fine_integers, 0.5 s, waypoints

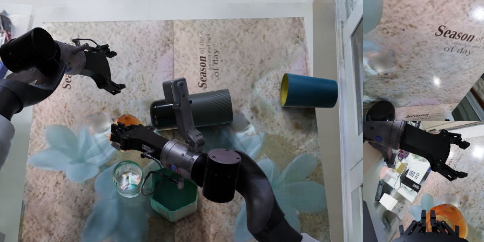R 488 171 139, 51 77 -38, 50 -62 -60, 8. L 634 191 113, 30 -45 -85, 94 27 18, 70. Camera 121 43 1077, 38 0 -93, 0 -100 0
48820,17074,13887,-20612,-2910,-9203,761,63445,19072,11291,16105,20355,-2341,7003

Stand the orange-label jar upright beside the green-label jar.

41529,28089,9876,-21122,-9991,-12115,0,63428,19057,11279,16110,20357,-2361,7060
